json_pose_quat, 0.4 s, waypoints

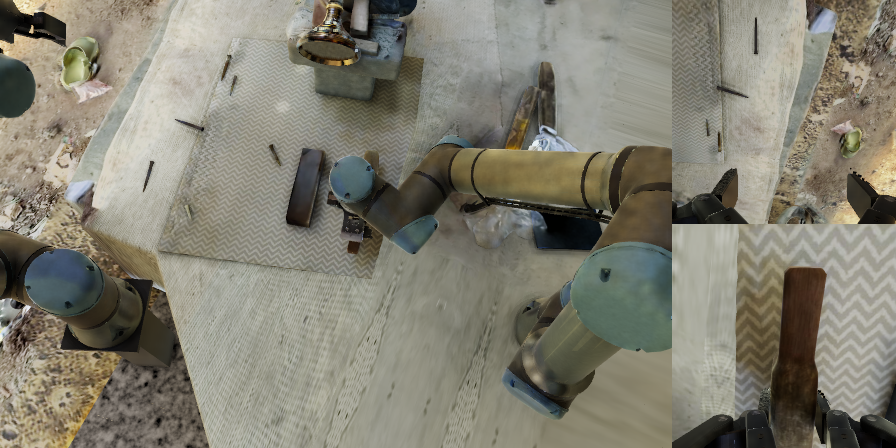R 239 -63 82, 31 -9 -95, 13 99 -5, 36. L 379 532 405, 47 0 -88, -1 100 0, 87. Camera -295 -17 1115, 43 1 -90, 5 -100 1
{"right": {"position": [0.239, -0.063, 0.082], "rotation": [0.162, 0.062, 0.984, -0.036], "gripper": 0.036}, "left": {"position": [0.379, 0.532, 0.405], "rotation": [0.242, -0.004, 0.970, 0.000], "gripper": 0.087}}

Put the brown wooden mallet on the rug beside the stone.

{"right": {"position": [0.237, -0.062, 0.078], "rotation": [0.163, 0.064, 0.984, -0.033], "gripper": 0.000}, "left": {"gripper": 0.088}}
